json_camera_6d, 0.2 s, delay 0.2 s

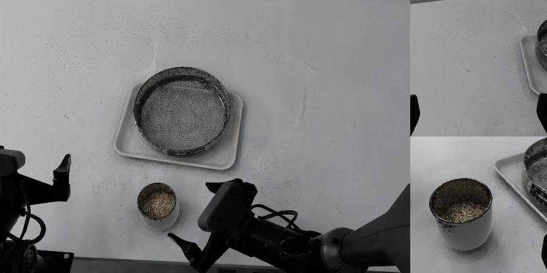R -18 130 665, -73 -17 66, 55 -71 44, 104. L -289 37 651, 4 -56 83, 99 13 4, 105. Camera 726, 0 -50 -87
{"right": {"position": [-0.018, 0.130, 0.665], "rotation": [-0.393, -0.685, -0.614, 0.555, -0.709, 0.435], "gripper": 0.104}, "left": {"position": [-0.289, 0.037, 0.651], "rotation": [0.124, -0.818, -0.561, 0.991, 0.125, 0.036], "gripper": 0.105}}

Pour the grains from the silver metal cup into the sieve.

{"right": {"position": [-0.036, 0.134, 0.664], "rotation": [-0.380, -0.662, -0.646, 0.534, -0.727, 0.431], "gripper": 0.104}, "left": {"position": [-0.289, 0.037, 0.651], "rotation": [0.124, -0.818, -0.561, 0.991, 0.125, 0.036], "gripper": 0.105}}
